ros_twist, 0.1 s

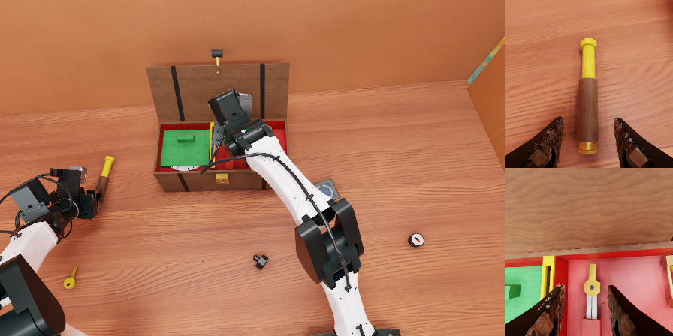R 534 -15 160, 61 12 -79, -9 -97 -22, 35. L 433 382 65, 69 -13 -71, -18 -98 0, 50. Camera 62 -36 909, 43 -3 -90, -9 -100 -1

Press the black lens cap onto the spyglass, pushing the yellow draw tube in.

right_twist: {linear: {x: 0.000, y: 0.000, z: 0.000}, angular: {x: 0.00, y: 0.00, z: 0.00}}
right_gripper: {position: 0.034}
left_twist: {linear: {x: 0.000, y: 0.000, z: 0.000}, angular: {x: 0.00, y: 0.00, z: 0.00}}
left_gripper: {position: 0.050}
